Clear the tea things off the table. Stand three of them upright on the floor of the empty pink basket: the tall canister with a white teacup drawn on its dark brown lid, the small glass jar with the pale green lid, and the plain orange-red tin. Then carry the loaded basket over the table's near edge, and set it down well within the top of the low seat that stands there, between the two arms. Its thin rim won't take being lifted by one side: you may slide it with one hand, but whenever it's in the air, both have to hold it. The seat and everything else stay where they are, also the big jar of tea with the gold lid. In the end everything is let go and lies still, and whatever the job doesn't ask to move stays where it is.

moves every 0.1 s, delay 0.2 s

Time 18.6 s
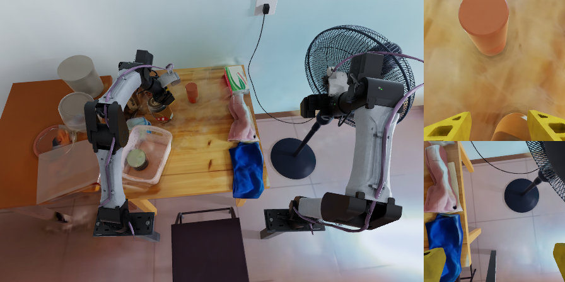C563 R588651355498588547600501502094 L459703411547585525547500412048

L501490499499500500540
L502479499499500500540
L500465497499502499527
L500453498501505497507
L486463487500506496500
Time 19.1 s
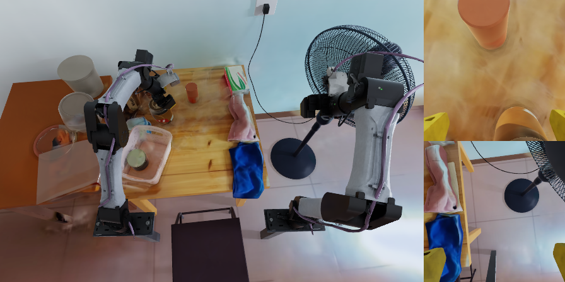C563 R588651355498588547600501502094 L457700410543587525548502412090

L473480476497507496500
L467494468494508496500
L469487468497509494500
L482478475501509493500
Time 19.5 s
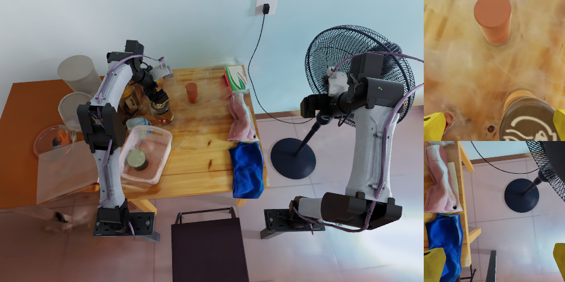C563 R588651355498588547600501502094 L447695407541588522545501411094

L493474480503508492500
L505475488504507492500
L512480492503505492500
L515483495502504491500
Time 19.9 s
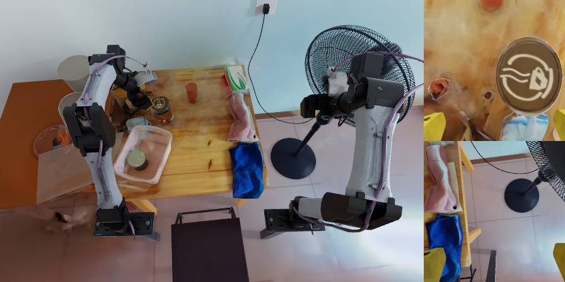C563 R588651355498588547600501502094 L436693402541589520541501409094

L515483497502503491500
L515482498502502491500
L515482498502502492500
L512483499502501493500
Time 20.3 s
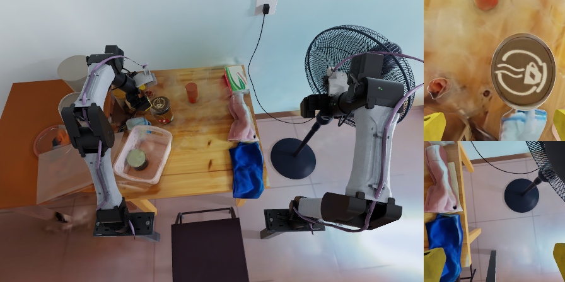C563 R588651355498588547600501502094 L437693401543589519539501408094

L510485500503501494500
L508488501503501496500
L505492502502500497500
L503497502
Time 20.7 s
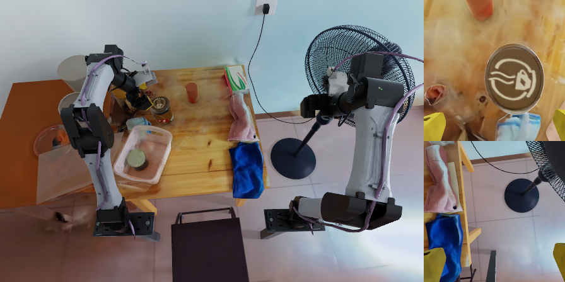C563 R588651355498588547600501502094 L439689400548586519538500407094

L501501502
L500502502
L500502501
L500503501
